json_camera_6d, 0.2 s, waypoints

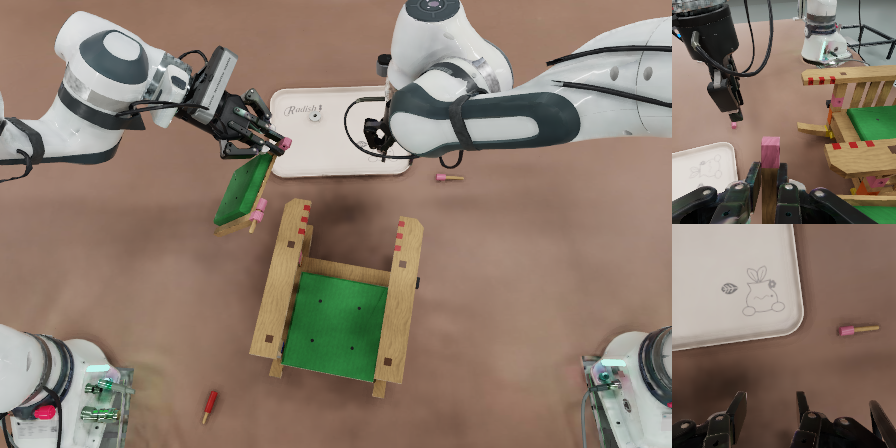R 117 -125 988, -2 45 89, 100 9 -3, 43. L -100 -133 902, 81 41 41, -29 90 -32, 14. Camera 1034, -2 -35 -94
{"right": {"position": [0.117, -0.125, 0.988], "rotation": [0.095, -0.888, 0.450, 0.995, 0.093, -0.027], "gripper": 0.043}, "left": {"position": [-0.100, -0.133, 0.902], "rotation": [0.503, -0.140, -0.853, -0.289, 0.902, -0.319], "gripper": 0.014}}

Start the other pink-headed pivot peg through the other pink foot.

{"right": {"position": [0.133, -0.125, 1.007], "rotation": [0.335, -0.861, 0.383, 0.942, 0.296, -0.158], "gripper": 0.043}, "left": {"position": [-0.101, -0.133, 0.902], "rotation": [0.500, -0.138, -0.855, -0.295, 0.901, -0.318], "gripper": 0.000}}
